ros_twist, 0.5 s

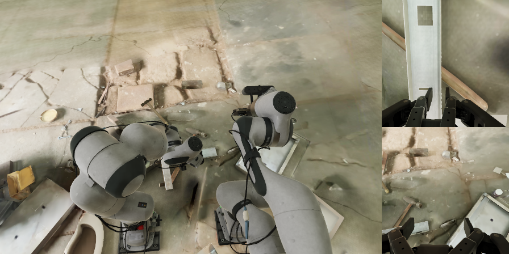R 354 -309 413, 52 0 -86, -3 -100 -2, 89. L 276 32 77, 17 25 -95, -97 -14 -21, 27. Camera -174 -10 1173, 53 -4 -85, -8 -100 0

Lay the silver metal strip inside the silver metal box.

right_twist: {linear: {x: 0.000, y: 0.000, z: 0.000}, angular: {x: 0.00, y: 0.00, z: 0.00}}
right_gripper: {position: 0.089}
left_twist: {linear: {x: 0.001, y: -0.002, z: 0.001}, angular: {x: 0.00, y: -0.01, z: -0.01}}
left_gripper: {position: 0.000}
